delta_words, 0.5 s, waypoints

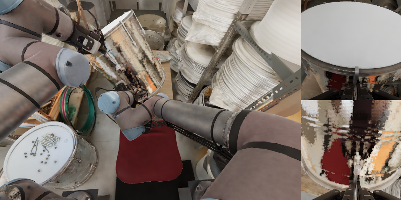R -36 584 435, 32 71 63, 82 -53 19, 6. L -192 324 487, 34 75 56, 83 -53 20, 6. Camera 771, 3 82 58, 100 -4 0

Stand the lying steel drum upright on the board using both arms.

R left 36 down 9 away 1 tipaway 2 cw 4 tipleft 4 close 6 L left 9 up 1 away 7 tipaway 1 cw 5 tipleft 5 close 6
